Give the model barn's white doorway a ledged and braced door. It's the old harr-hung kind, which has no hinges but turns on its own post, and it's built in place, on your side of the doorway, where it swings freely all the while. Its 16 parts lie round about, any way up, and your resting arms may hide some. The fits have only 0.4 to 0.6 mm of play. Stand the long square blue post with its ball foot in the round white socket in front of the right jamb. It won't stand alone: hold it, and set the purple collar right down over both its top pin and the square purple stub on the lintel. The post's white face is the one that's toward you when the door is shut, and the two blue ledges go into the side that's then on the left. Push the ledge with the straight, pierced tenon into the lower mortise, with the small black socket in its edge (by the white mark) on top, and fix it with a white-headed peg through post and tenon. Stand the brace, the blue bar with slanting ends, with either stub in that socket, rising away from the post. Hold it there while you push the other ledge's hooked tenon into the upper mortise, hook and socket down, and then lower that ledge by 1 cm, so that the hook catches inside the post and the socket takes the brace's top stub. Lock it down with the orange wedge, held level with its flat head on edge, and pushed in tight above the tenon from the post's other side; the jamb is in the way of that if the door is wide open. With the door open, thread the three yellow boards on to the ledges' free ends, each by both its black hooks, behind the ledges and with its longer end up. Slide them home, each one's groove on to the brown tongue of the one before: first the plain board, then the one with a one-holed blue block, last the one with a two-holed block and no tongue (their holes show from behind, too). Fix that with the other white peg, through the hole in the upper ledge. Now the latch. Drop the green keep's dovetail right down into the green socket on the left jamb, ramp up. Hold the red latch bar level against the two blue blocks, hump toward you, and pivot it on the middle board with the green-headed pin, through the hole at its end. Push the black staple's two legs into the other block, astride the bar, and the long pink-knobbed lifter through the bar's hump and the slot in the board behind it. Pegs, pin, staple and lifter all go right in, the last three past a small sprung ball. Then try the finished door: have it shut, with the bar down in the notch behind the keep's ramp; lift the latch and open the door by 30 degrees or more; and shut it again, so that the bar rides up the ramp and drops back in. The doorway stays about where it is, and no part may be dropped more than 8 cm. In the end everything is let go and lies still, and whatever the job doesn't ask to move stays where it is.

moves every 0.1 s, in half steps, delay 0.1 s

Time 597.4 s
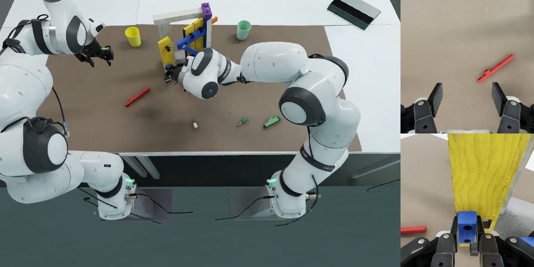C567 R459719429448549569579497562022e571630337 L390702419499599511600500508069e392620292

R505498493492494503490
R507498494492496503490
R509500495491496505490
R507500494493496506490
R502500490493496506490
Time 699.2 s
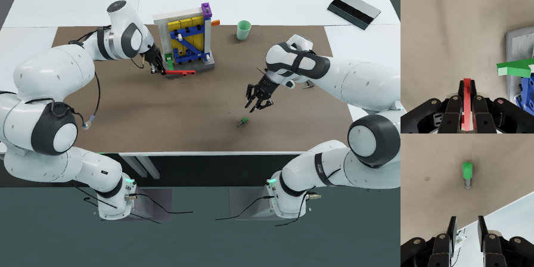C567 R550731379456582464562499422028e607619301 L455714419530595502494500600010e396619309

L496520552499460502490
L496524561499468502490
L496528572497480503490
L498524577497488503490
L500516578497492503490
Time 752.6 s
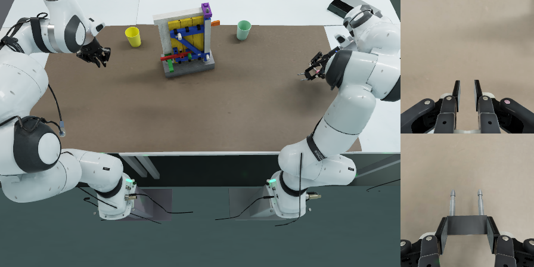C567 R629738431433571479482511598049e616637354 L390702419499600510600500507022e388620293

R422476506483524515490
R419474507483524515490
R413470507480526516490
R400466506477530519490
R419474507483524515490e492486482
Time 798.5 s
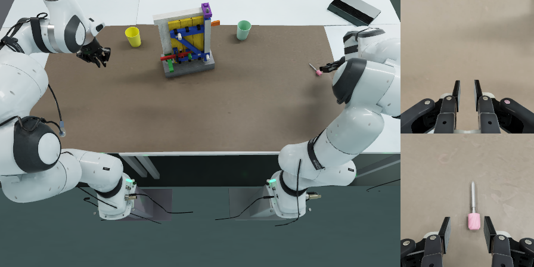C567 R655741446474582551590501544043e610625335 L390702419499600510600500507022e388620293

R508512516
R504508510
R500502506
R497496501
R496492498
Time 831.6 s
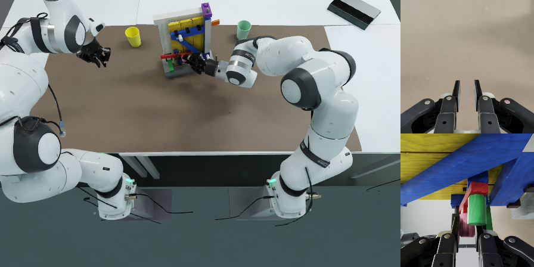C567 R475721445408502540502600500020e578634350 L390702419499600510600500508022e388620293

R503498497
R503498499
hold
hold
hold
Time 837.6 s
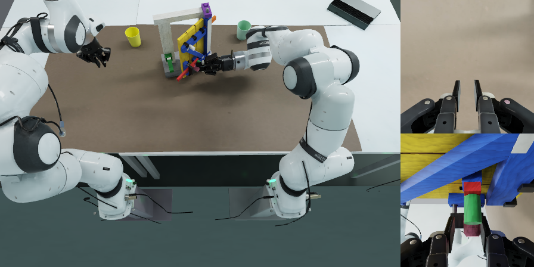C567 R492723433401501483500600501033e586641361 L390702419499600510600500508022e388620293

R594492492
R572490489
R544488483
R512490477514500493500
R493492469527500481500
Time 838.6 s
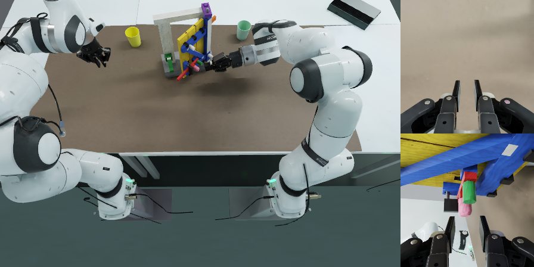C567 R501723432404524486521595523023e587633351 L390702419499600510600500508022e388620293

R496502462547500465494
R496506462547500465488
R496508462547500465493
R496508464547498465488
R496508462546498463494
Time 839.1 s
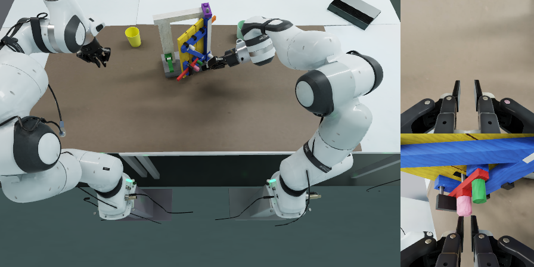C567 R498723430411546495539581544011e586627339 L390702419499600510600500508022e388620293

R498506462546498463489
R498506462546498463495
R500506463545498465495
R503508462546496463500
R505510463546496463500
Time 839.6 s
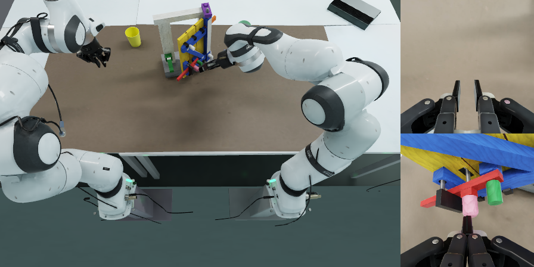C567 R495723428426566513557552564000e585623328 L390702419499600510600500508022e388620293

R504510465544496462500
R504510465544496462500
R506510466541498463500
R510510470528500475500
R510510470526500474500
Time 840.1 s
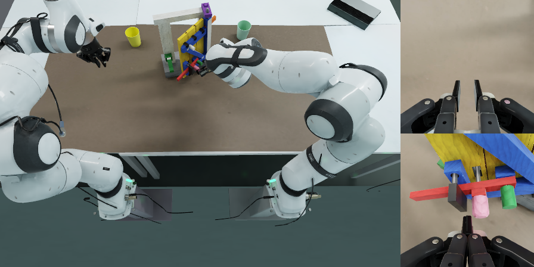C567 R492724425441575531563518575000e583621322 L390702419499600510600500508022e388620293

R513510473529500471500
R514508478523502477500
R512510472514502486500
R516510476505502493500
R521508485
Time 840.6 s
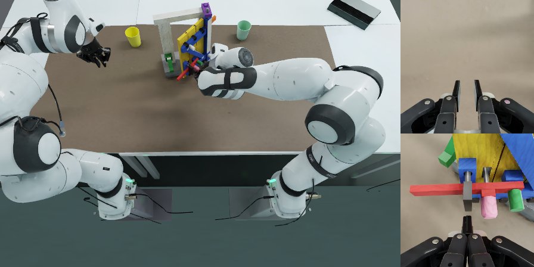C567 R491724423450576541564502577000e582621321 L390702419499600510600500508022e388620293

R522506488
R522506488
R521504487
R515502489
R509500493
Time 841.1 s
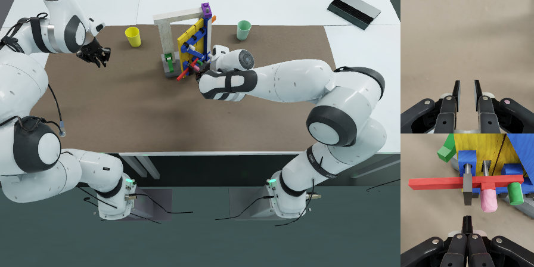C567 R493725422451577541565501576000e583621320 L390702419499600510600500508022e388620293

R504500500
hold
R497502503
R495502502
R495502502
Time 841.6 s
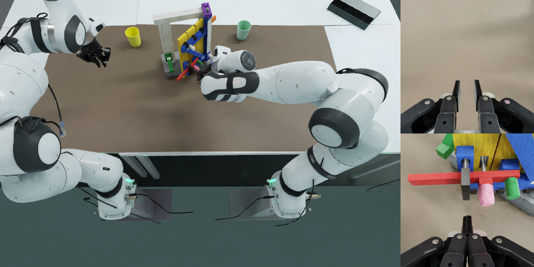C567 R494724421451577542565500576000e583621319 L390702419499600510600500508022e388620293

R495502502
R495502502
R495502502
R495502502
R497502503
R486508514
R476512522
R461516531500504500500
R448518541499512502500
R447514543499518502500
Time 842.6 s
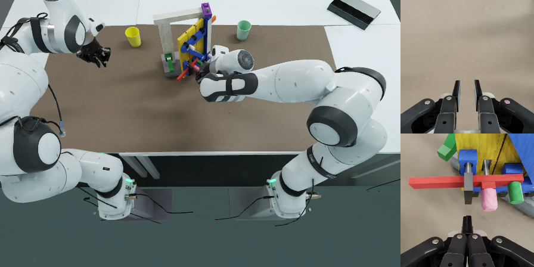C567 R491725423453577542566499575000e582621321 L390702419499600510600500507022e388620293

R452514538501522503500
R451510534500524504500
R456506527500522504500
R450502531501528503500
R443498537501532503500
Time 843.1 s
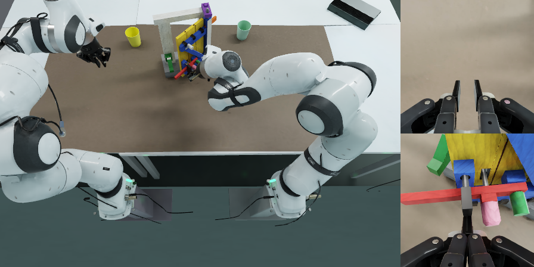C567 R485727427458577548575500566000e579624327 L390702419499600510600500507022e388620293

R445498544502536501500
R444498551503536499500
R448498552503532497500
R453498550503530497500
R460498549503526497500
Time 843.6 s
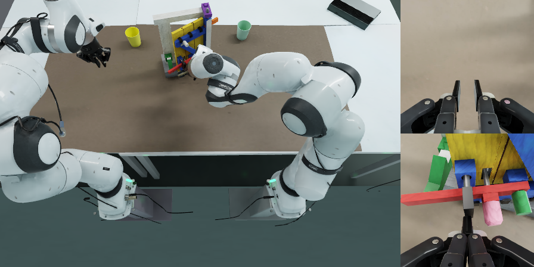C567 R478727431468577555587502549000e570626328 L390702419499600510600500507022e388620293

R466496546505526498500
R470496542505524498500
R472494540505522498500
R474494537503520497500
R475494533503518497500
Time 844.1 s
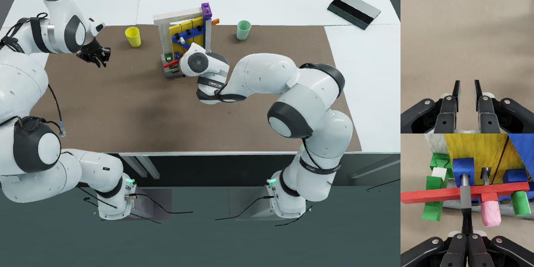C567 R473728437477577559594501534000e563630329 L390702419499600510600500507022e388620293

R478494532503516497500
R479494530503516499500
R480494528503516499500
R480494526503514499500
R481494525503510499500
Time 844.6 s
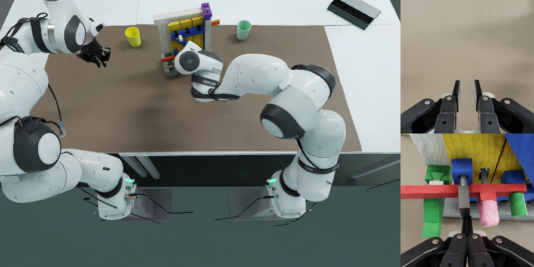C567 R471727441483577562597500526000e559632329 L390702419499600510600500507022e388620293

R481496525501508498500
R484496524
R484496524
R486496518
R489496515
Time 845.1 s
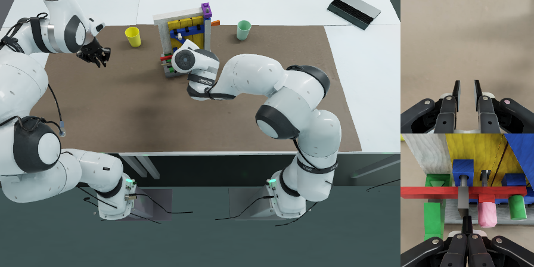C567 R470727444485577563597500523000e557634330 L390702419499600510600500507022e388620293

R492496514
R493496512
R493496512
R491496511
R491496511
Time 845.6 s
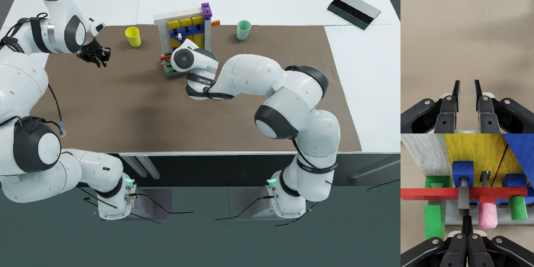C567 R469727444486577562598500522000e556634330 L390702419499600510600500507022e388620293

R493496512
R493496512
R495496511
R495494511
R495494511
R495494511
R499494497
R502494486
R506492470
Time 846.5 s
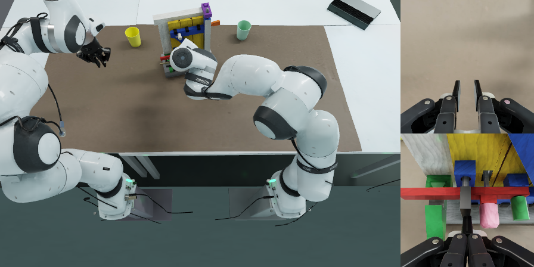C567 R469727444487578562598499522000e555634329 L390702419499600510600500507022e388620293

R510492454
R518474430
R528456408
R540438389
R549426377
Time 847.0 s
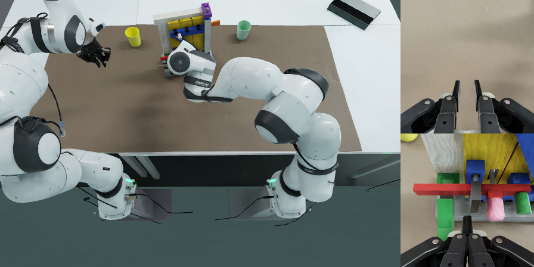C567 R467724439487576564597498523000e557633326 L390702419499600510600500507022e388620293

R548446399496500505500
R545470423496500505500
R539494449496500505500
R532508465
R525512471
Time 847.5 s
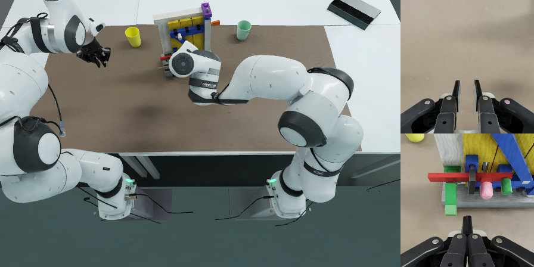C567 R470714429486576563597499523000e567626322 L390702419499600510600500507022e388620293

R519510471
R516506472
R514502478
R511498485
R507498494
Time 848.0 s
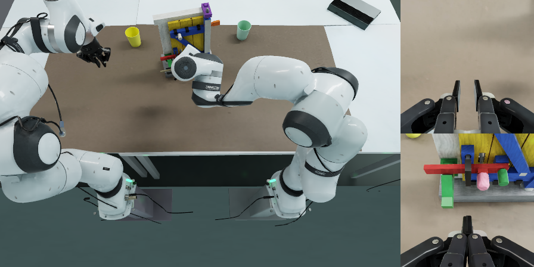C567 R473716425486577563598500522000e570625321 L390702419499600510600500507022e388620293

hold
R497502503
R493504506
R493502506
R493502506
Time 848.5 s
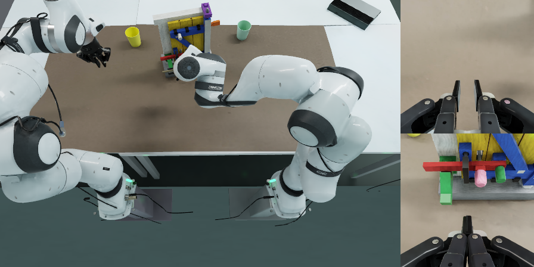C567 R474715424485577562597501523000e571624321 L390702419499600510600500507022e388620293

R495502507
R495502507
R495502507
R495502507
R495506511507498483500
R494508515513496469500
R495508517517494455514
R492508518520494448500
R492506520519492443510
R493506523520492441500
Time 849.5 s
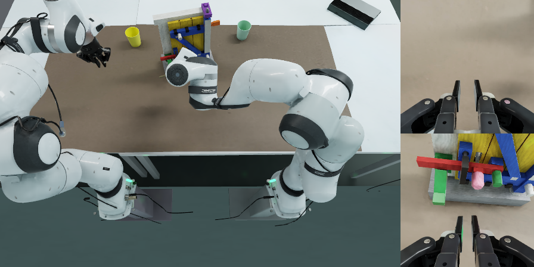C567 R474717426498573568595481524013e566626320 L390702419499600510600500507022e388620293

R494504524520492441504
R494504524520492441506
R495504522519492443513
R497502523519492443507
R498502521520494441513
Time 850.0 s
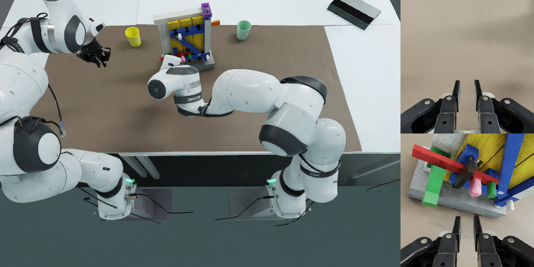C567 R473720429518560578580445524025e553633319 L390702419499600510600500507022e388620293

R498502521518494440507
R499502519518494440512
R497502518518494440506
R499502519518494440506
R499500519518496440500
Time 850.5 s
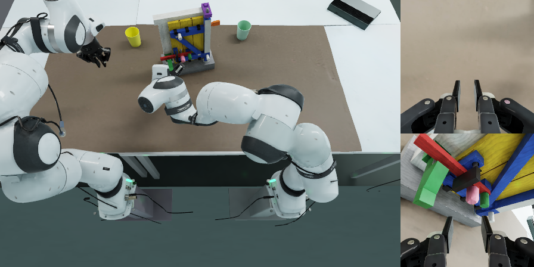C567 R473722432531541586556419518037e542642317 L390702419499600510600500507022e388620293

R499500517518496440500
R499500517520496441500
R499498517520496441500
R501498518520498441500
R501496518521498439500
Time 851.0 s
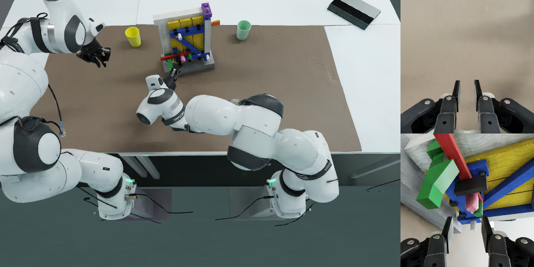C567 R472724435536518591526404509037e533651315 L390702419499600510600500507022e388620293

R501496518521498439500
R502494512515500454500
R503492508508504471500
R505486504503506482500
R506480502501506487500
